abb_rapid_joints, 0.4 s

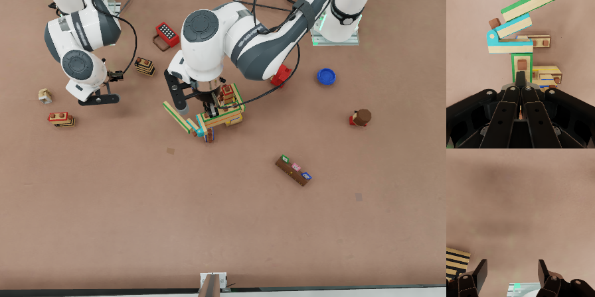R joints 9 2 15 -141 0 115 17, 308 -380 116, -42 -17 -89, 15 -98 12, 66. L joints -34 36 -19 -74 12 108 17, 488 -11 242, 0 1 -100, -94 -33 0, 1. Camera 885 16 1050, -32 2 -95, 1 100 2
T_ROB_R: MoveAbsJ [9.2,1.5,15.0,-140.9,0.2,115.3,17.0], vmax, fine, tool0;
T_ROB_R: g_MoveTo 66.0;
T_ROB_L: MoveAbsJ [-33.8,35.7,-18.8,-73.9,11.8,108.0,16.7], vmax, fine, tool0;
T_ROB_L: g_MoveTo 0.6;

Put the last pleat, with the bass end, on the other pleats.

T_ROB_R: MoveAbsJ [3.7,-2.5,9.6,-143.8,5.5,118.3,25.5], vmax, fine, tool0;
T_ROB_R: g_MoveTo 65.1;
T_ROB_L: g_MoveTo 0.3;
